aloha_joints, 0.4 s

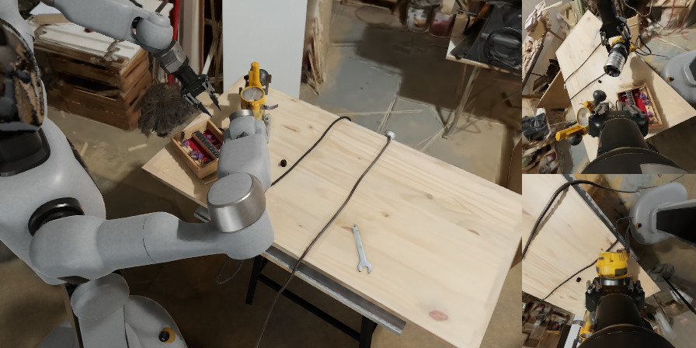R joints 48 60 -94 102 -88 42 17, 470 -4 110, 10 38 -92, -96 29 1, 69. L joints 96 38 -50 -112 -49 14 35, 496 201 181, 38 -34 -86, -89 11 -44, 31. Camera 71 -817 1185, 32 56 -76, 87 -50 0
[1.682, 0.659, -0.881, -1.962, -0.859, 0.239, 0.619, 0.31, 0.841, 1.049, -1.632, 1.775, -1.544, 0.738, 0.295, 0.67]

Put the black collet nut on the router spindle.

[1.945, 1.027, -1.099, -1.760, -0.719, 0.133, 0.618, 0.36, 0.903, 1.104, -1.755, 1.548, -2.038, 0.281, 0.952, 0.27]
